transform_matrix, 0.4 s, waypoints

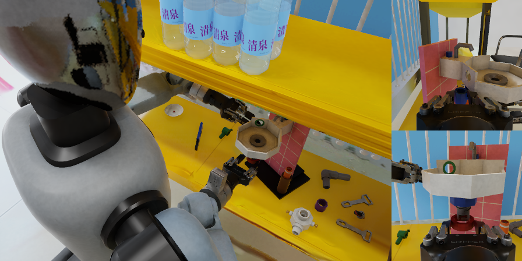R 458 24 166, 94 25 -22, 25 -97 0, 44. L 523 86 231, 33 -91 -26, -94 -34 0, 25. Camera -61 -361 924, 42 56 -71, 80 -60 0
right matrix: 0.211 0.252 0.945 0.458 0.053 -0.968 0.246 0.024 0.976 -0.002 -0.217 0.166; gripper: 0.044
left matrix: 0.085 -0.940 0.330 0.523 -0.244 -0.341 -0.908 0.086 0.966 -0.004 -0.258 0.231; gripper: 0.025

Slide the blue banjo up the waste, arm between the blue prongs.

right matrix: 0.210 0.250 0.945 0.459 0.052 -0.968 0.245 0.024 0.976 -0.002 -0.217 0.177; gripper: 0.033
left matrix: 0.085 -0.940 0.330 0.523 -0.244 -0.341 -0.908 0.086 0.966 -0.003 -0.259 0.232; gripper: 0.015
